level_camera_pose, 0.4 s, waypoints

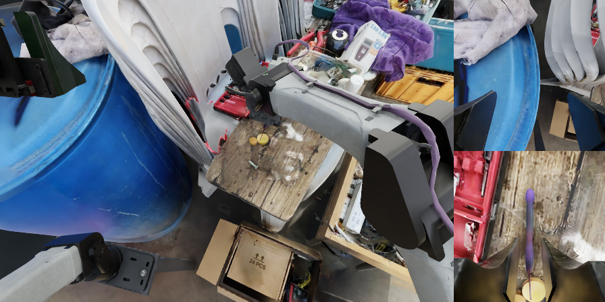R 62 538 368, 24 80 56, 91 0 -40, 26. L -313 254 282, 16 57 80, 98 0 -19, 87. Camera 558, -9 89 44, 99 10 0
R516634342524580556591500460026 L422563321516557580598500481087

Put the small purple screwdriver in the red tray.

R515634343524579557591501459027
